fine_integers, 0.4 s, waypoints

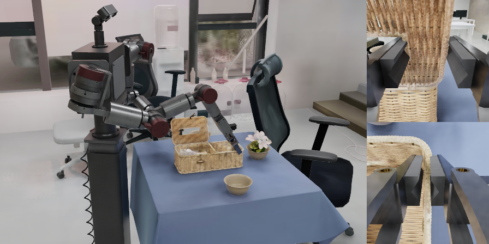R 586 -43 93, 48 19 -85, 37 -93 0, 7. L 289 -2 149, 35 -94 3, -94 -35 0, 36. Camera 517 -1773 857, -10 93 -34, 99 11 0
58564,-4346,9318,-28766,-5445,-8086,684,28895,-176,14938,14459,-10021,14873,3641

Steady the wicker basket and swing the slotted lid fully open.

58387,-4261,9192,-28795,-5417,-8008,0,28878,-251,14928,14457,-10018,14855,4955
